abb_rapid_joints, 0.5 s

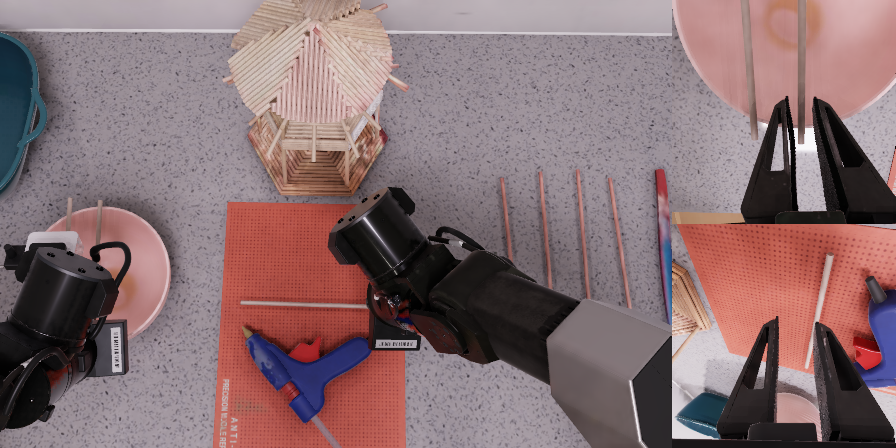R joints 43 119 -79 23 -7 131, 327 -46 69, 28 20 -94, -96 3 -28, 20. L joints -27 92 -45 16 14 -25, 279 233 95, 38 1 -93, 3 -100 0, 16. Camera 149 7 857, 30 -2 -95, 0 -100 2
T_ROB_R: MoveAbsJ [42.9,118.7,-79.1,22.8,-6.7,131.1], vmax, fine, tool0;
T_ROB_R: g_MoveTo 20.0;
T_ROB_L: MoveAbsJ [-26.7,91.9,-45.2,16.3,13.6,-24.7], vmax, fine, tool0;
T_ROB_L: g_MoveTo 15.9;

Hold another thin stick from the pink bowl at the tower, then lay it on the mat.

T_ROB_R: MoveAbsJ [42.8,113.6,-64.8,-3.3,-16.1,121.8], vmax, fine, tool0;
T_ROB_R: g_MoveTo 20.4;
T_ROB_L: MoveAbsJ [-26.7,93.3,-43.8,14.1,13.8,-24.6], vmax, fine, tool0;
T_ROB_L: g_MoveTo 0.0;
